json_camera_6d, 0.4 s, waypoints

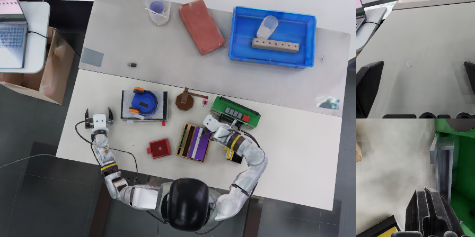R 210 39 1309, 30 -16 94, 50 -81 -30, 0. L -338 -36 1326, -20 -84 51, 96 -7 26, 81. Camera 1333, 0 -16 -99
{"right": {"position": [0.210, 0.039, 1.309], "rotation": [-0.812, -0.561, 0.162, 0.501, -0.812, -0.299], "gripper": 0.000}, "left": {"position": [-0.338, -0.036, 1.326], "rotation": [0.185, -0.540, -0.821, 0.962, -0.069, 0.262], "gripper": 0.081}}

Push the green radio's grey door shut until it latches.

{"right": {"position": [0.212, 0.035, 1.324], "rotation": [-0.787, -0.605, 0.117, 0.532, -0.763, -0.368], "gripper": 0.000}, "left": {"position": [-0.339, -0.036, 1.326], "rotation": [0.185, -0.540, -0.821, 0.962, -0.070, 0.262], "gripper": 0.081}}
